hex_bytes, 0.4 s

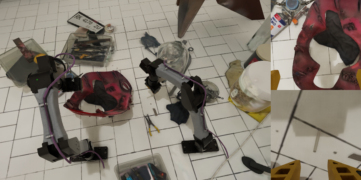R 91 901 524, 0 100 1, 61 1 -79, 30. L -338 674 416, -4 89 46, 100 0 10, 93. Camera 984, -1 87 50, 100 2 0

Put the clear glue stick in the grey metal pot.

7F67EF89F80E7FE7EDAF2800800800800800800000
